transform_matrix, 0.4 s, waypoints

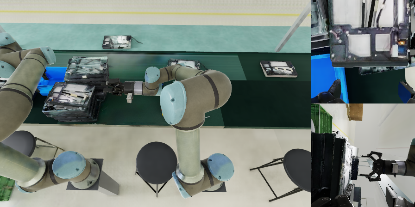R 418 247 226, 0 100 4, -5 -4 100, 52. L 434 606 212, 0 1 -100, -99 12 0, 87. Camera -172 -46 981, 54 0 -84, 1 -100 1
right matrix: -0.999 -0.050 0.001 0.418 0.003 -0.040 0.999 0.247 -0.050 0.998 0.040 0.226; gripper: 0.052
left matrix: -0.123 -0.992 0.000 0.434 -0.992 0.123 0.006 0.606 -0.006 0.001 -1.000 0.212; gripper: 0.087

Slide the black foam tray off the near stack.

right matrix: -0.999 0.005 0.035 0.403 0.035 0.007 0.999 0.278 0.005 1.000 -0.007 0.182; gripper: 0.050
left matrix: -0.097 -0.995 -0.004 0.435 -0.995 0.097 0.000 0.610 0.000 0.004 -1.000 0.209
